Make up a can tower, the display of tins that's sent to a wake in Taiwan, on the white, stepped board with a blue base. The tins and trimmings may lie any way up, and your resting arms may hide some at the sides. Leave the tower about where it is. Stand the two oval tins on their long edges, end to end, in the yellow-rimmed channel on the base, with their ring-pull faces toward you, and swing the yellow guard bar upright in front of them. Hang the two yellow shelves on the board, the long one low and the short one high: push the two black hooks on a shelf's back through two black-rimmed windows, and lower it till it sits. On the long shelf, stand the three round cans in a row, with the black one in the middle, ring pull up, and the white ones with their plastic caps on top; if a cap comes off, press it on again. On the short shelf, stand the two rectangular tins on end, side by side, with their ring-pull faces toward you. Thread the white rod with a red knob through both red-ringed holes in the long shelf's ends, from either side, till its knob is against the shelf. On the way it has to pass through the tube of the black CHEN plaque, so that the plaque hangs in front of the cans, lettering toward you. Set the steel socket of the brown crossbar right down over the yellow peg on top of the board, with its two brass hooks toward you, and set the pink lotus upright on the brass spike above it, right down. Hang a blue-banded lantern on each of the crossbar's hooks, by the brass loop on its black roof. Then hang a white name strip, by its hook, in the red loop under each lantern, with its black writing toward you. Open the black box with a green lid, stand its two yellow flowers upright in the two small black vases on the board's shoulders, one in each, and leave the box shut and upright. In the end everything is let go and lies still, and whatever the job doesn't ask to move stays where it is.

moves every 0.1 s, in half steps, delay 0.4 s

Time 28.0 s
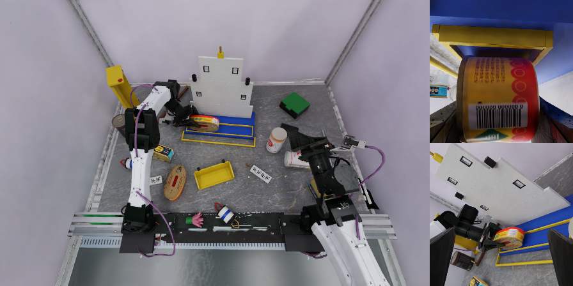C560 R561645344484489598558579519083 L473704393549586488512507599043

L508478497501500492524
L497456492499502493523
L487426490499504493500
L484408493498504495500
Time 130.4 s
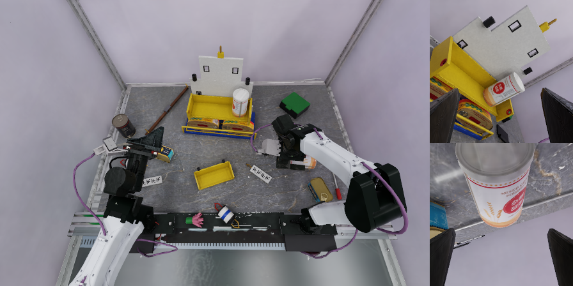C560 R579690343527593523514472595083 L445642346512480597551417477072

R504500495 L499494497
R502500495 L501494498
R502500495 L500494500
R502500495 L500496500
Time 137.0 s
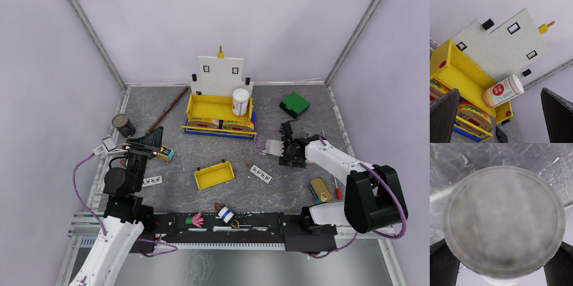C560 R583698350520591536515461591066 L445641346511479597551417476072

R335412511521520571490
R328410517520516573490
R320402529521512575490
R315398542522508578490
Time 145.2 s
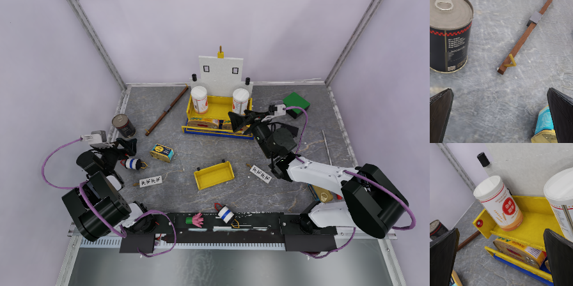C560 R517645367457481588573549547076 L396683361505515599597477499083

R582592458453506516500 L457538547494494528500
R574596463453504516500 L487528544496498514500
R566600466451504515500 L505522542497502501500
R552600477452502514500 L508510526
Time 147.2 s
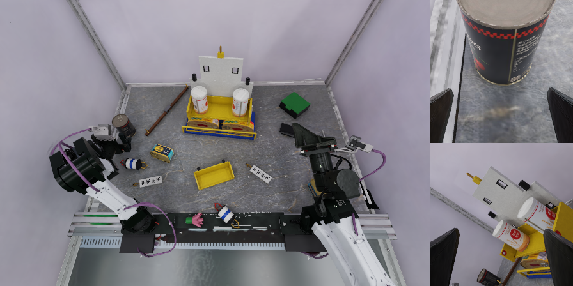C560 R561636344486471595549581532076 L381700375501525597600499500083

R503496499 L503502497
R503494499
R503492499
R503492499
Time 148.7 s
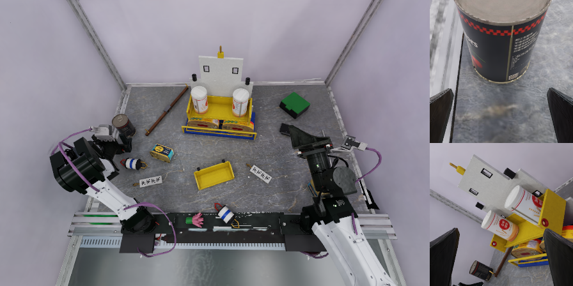C560 R560641345485478596550582526076 L382701376501526597600499499083

R500496500 L492512562502498501500
L492502558504500502500
L492500538
L489496524
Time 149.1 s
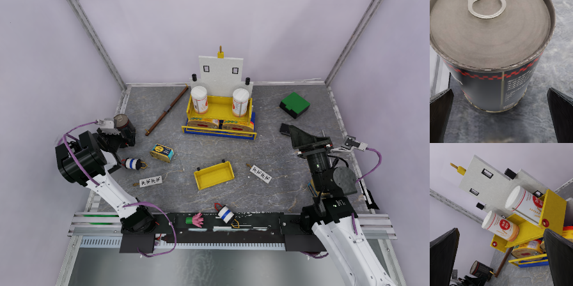C560 R560641345485478596550582527076 L383704385503527596600499497083

L490496513
L489496510
L489498510
L491496511
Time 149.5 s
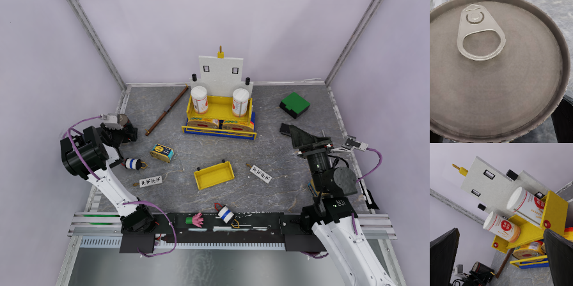C560 R560640345485477596550582528076 L384705392504527596600500496083

L491498509
L493498506
L497502501
hold
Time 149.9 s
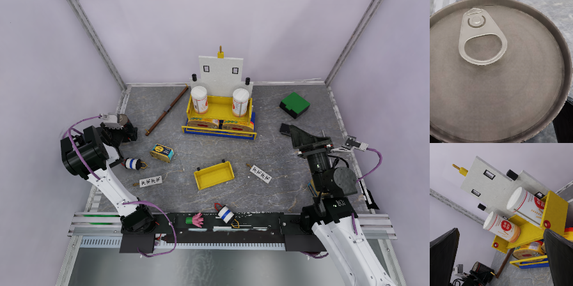C560 R560640345485477596550582528076 L383705393504526596600500496083

hold
L498502499500500500460
L498500499500500500460
L498500499500500500460
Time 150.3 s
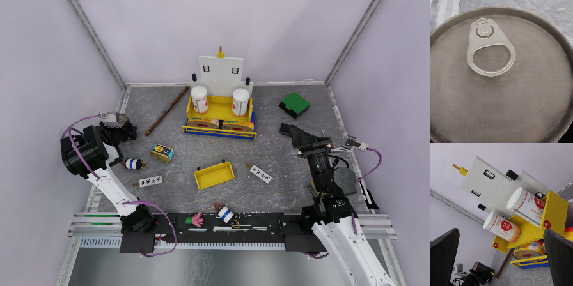C560 R560640345485477596550582528076 L383704394503526597600500497083

L500500500500500500460
L502500501500502500460
L502500501500502500460
L499482502504500502490
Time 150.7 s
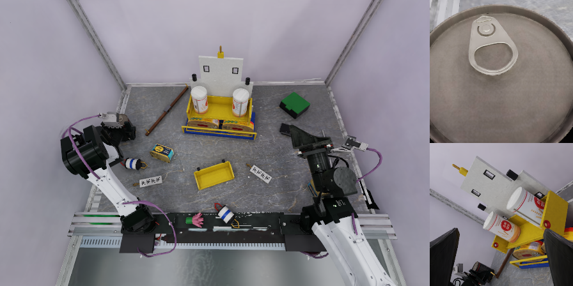C560 R560640345485477596550582527076 L383705394503526597600500497072

L498464504506500505490
L498450505510502507490
L497438507514500508490
L496434509514500508490
L498430510516502509490
L493432510516500509490
L493432510517500510490
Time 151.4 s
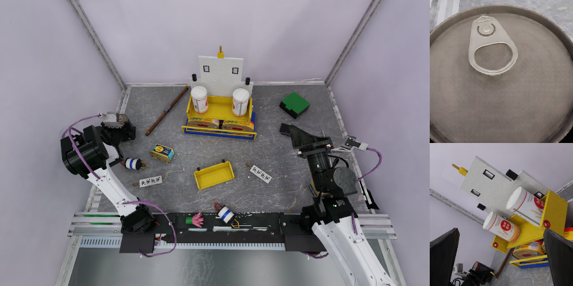C560 R560640345485477596550582527076 L383705394503526597600500497072

L494432513517502512490
L494432513517502512490
L494432513517502512490
L494432513517502512490
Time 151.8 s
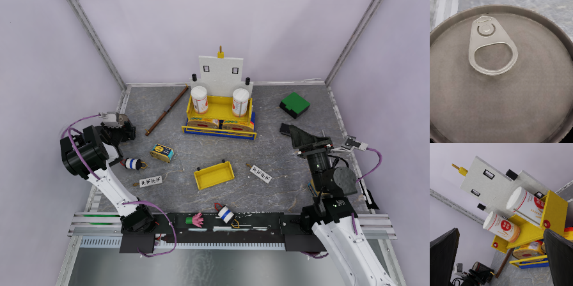C560 R560640345485477596550582527076 L383705393503527596600499497072

L494432513517500512490
L493436515518502513490
L492450512516500509490
L494472508512500508490
L498488505506500505490
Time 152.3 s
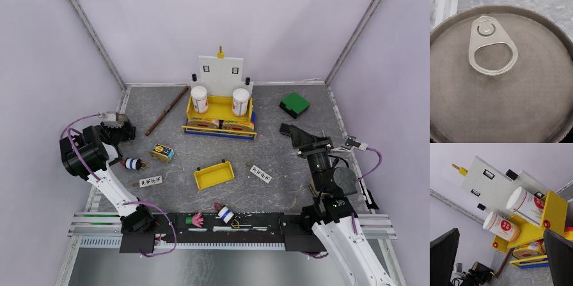C560 R560640345485477596550582527076 L383703393503527596600499497072

L498494504
hold
hold
L500504500
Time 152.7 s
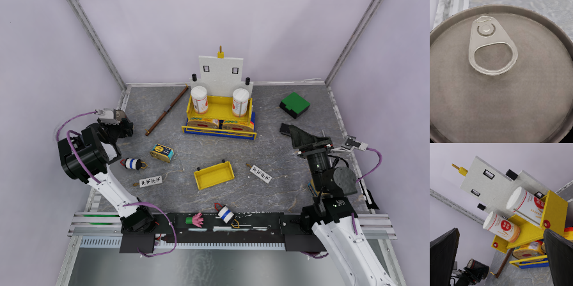C560 R560640345485477596550582527076 L382696395502522598600503497072

L500506500
L501508498
L501508498
L501508498
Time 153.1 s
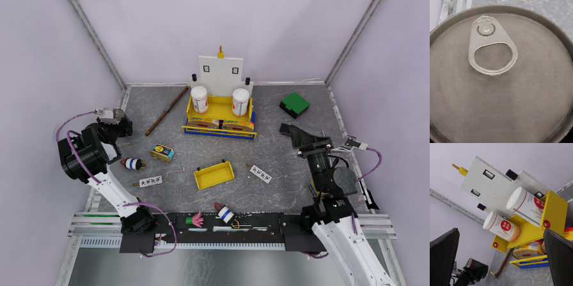C560 R560640345485477596550582527076 L382695395502520598600504497072

L501508498
L501508498
L520510494494496495490
L542512488486492492490
L574498487483490488490
L597476489483492488490
L612446489487492490490
L613430487487490490490
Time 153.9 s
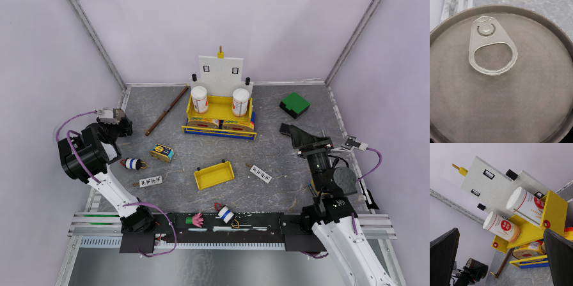C560 R560640345485477596550582527076 L382696395501520598600504498072

L617428478486488492490
L620432473483488490490
L619434466483486490490
L618436461483484490490
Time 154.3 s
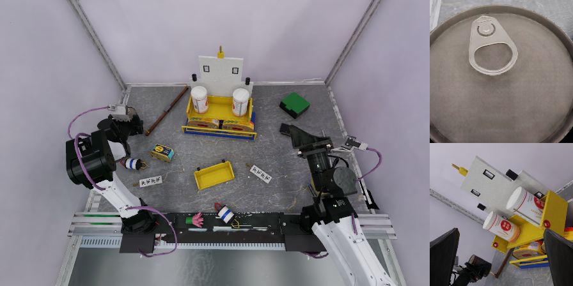C560 R560640345485477596550582527076 L398691395502525597600503497072

L614436457484484491490
L611428458488482492490
L611422458492482494490
L613418459496482494490
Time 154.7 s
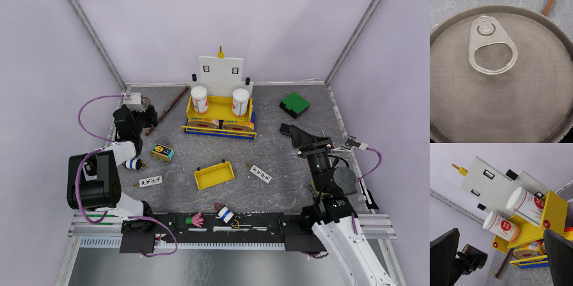C560 R560640345485477596550582527076 L421676393504526597600502496072

L619430459496482494490
L622442463498484495490
L630456473500486496490
L636466485502488496490
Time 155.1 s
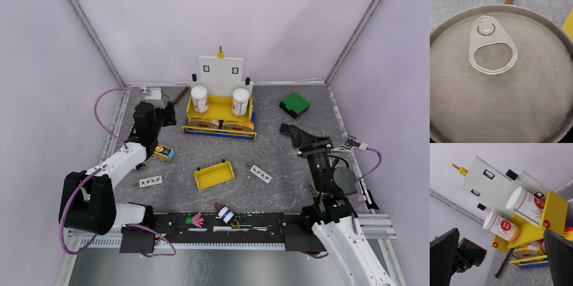C560 R560640345485477596550582527076 L444665387506529596600500494072

L635488517506490496490
L631504539510494493490
L604524562510498498490
L585526575511500500490
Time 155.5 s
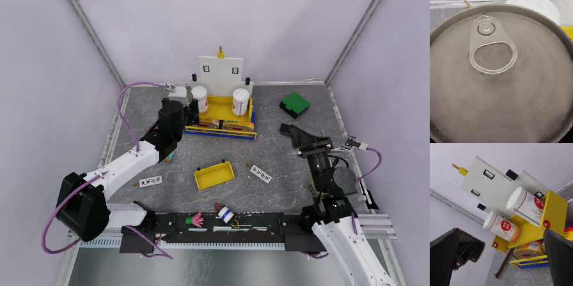C560 R560640345485477596550582527076 L469655381510526596600498490072

L555522582512500499490
L542516582512502497490
L525514575511500496490
L510516570511498496490
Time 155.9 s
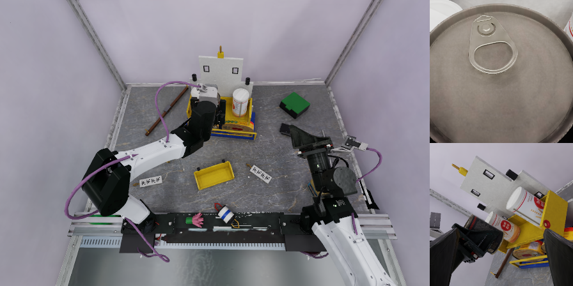C560 R560640345485477596550582527076 L492660384514526595599499485072

L500520553505494498490
L497524536502492496490
L496508523502492496490
L498492519504494495490
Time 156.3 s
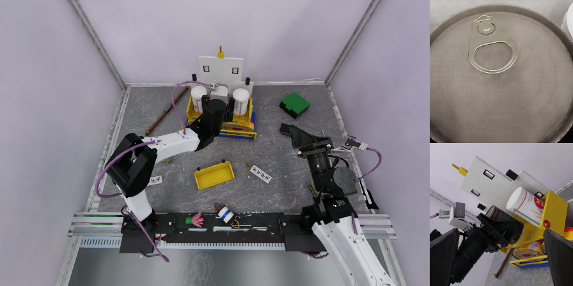C560 R560640345485477596550582527076 L499668394516525595599500483072

L496482518504494495490
L496480518505494494490
L496482518504494495490
L496482518504494495490
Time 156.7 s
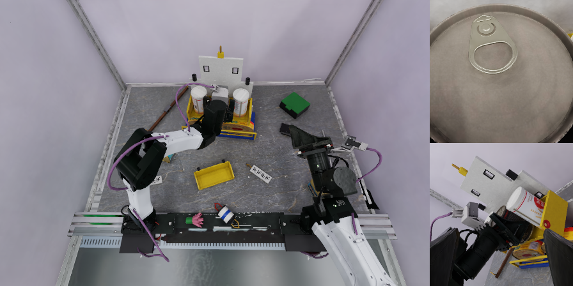C560 R560640345485477596550582527076 L499675397515527595599502484072

L495484515504494495490
L493492510502494496490
L493502506
L495506502
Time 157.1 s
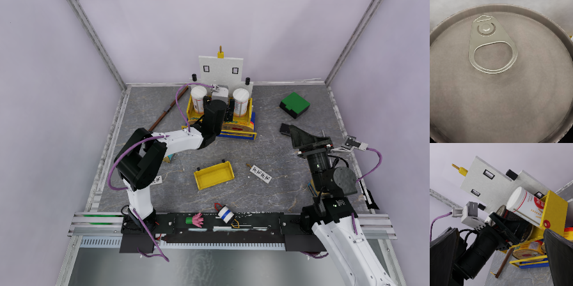C560 R560640345485477596550582527076 L499674398516526595599501484072

L498506499
hold
hold
hold
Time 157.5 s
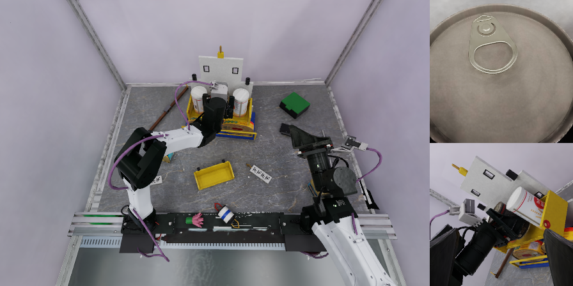C560 R560640345485477596550582527076 L499671400514524596599500486072

hold
L503504508502502501490
L506508516506504501490
L504520521505502502490
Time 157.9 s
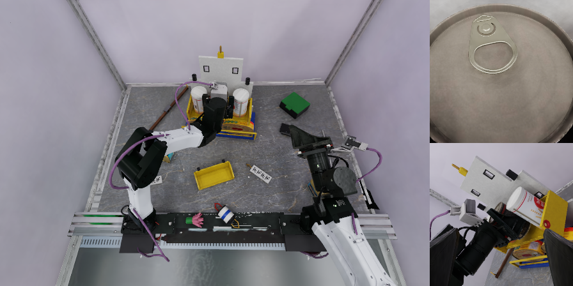C560 R560640345485477596550582527076 L498672400513524596599499487072

L501530522503502503490
L502522516
L502506510
L506492505504506502490
L507490503504506502490
L507490503504506502490
